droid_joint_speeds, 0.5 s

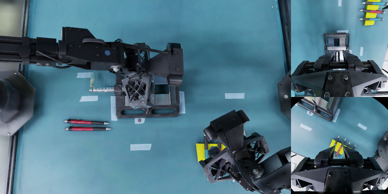R joints 37 5 25 -21 68 109, -141 -166 110, 31 12 -94, 44 -90 3, 28. L joints 4 11 11 -3 48 5, 23 10 124, -1 -32 -95, -100 0 1, 27. Camera -156 1 782, 22 3 -98, -1 -100 -4

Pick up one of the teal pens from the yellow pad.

[0.10, 0.40, -0.38, 0.17, 0.20, 0.72, 0.62, 0.00, 0.01, -0.01, 0.00, 0.01, -0.01, 0.62]
